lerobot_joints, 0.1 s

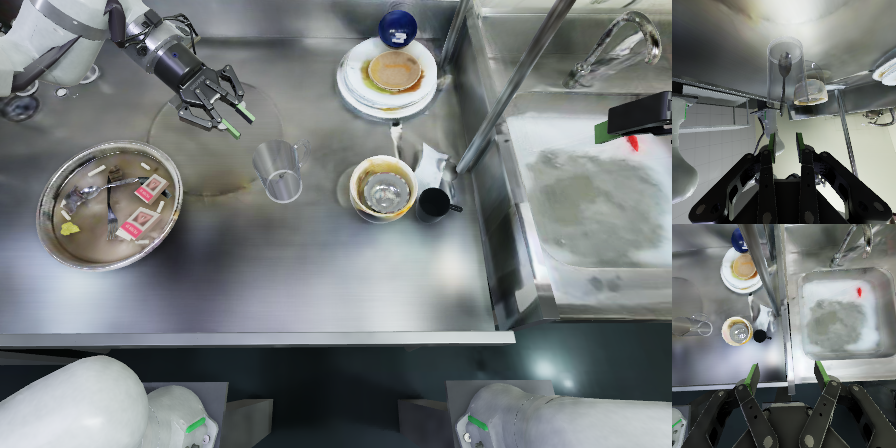R joints -3 -63 -8 -161 -4 125 -5, 343 -362 379, 47 1 -89, -2 -100 -2, 88. L joints 35 34 -34 -100 -28 92 -40, 519 178 199, -46 -71 -53, 80 -59 10, 35. Camera 74 3 699, 43 -1 -90, -1 -100 0
{"right_j1.pos": -2.8, "right_j2.pos": -63.5, "right_j3.pos": -8.1, "right_j4.pos": -160.9, "right_j5.pos": -3.9, "right_j6.pos": 124.7, "right_j7.pos": -4.9, "right_grip.pos": 100, "left_j1.pos": 35.0, "left_j2.pos": 34.0, "left_j3.pos": -34.3, "left_j4.pos": -99.7, "left_j5.pos": -28.1, "left_j6.pos": 91.5, "left_j7.pos": -39.8, "left_grip.pos": 40}

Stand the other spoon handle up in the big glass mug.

{"right_j1.pos": -2.8, "right_j2.pos": -63.5, "right_j3.pos": -8.1, "right_j4.pos": -160.9, "right_j5.pos": -3.9, "right_j6.pos": 124.7, "right_j7.pos": -4.9, "right_grip.pos": 100, "left_j1.pos": 38.4, "left_j2.pos": 23.6, "left_j3.pos": -33.1, "left_j4.pos": -110.9, "left_j5.pos": -30.3, "left_j6.pos": 100.2, "left_j7.pos": -39.3, "left_grip.pos": 41}
